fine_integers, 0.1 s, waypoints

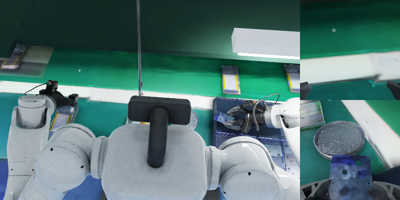R 338 -258 95, 26 75 -61, 93 -36 -5, 44. L 378 386 121, 76 -6 -64, -9 -100 0, 78. Camera -246 -12 1044, 56 5 -83, 10 -100 0
33794,-25834,9522,-20151,-13395,-9477,4377,37776,38567,12082,28149,-1273,13122,7806

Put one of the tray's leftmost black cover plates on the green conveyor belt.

38585,-19442,13654,-20619,-13894,-9968,3264,37787,38570,12128,28202,-1234,13143,7864
